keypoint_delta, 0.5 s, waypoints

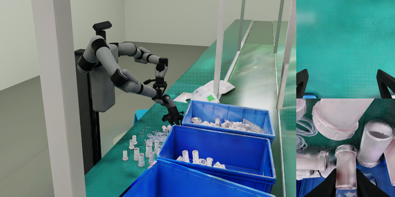R 185 805 1687, 33 84 -44, 80 0 61, 23. L 77 708 1989, 1 100 -1, 32 1 95, 89. Camera 848, 0 34 94, 100 0 0

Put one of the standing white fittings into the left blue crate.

R491320487516499509502491490
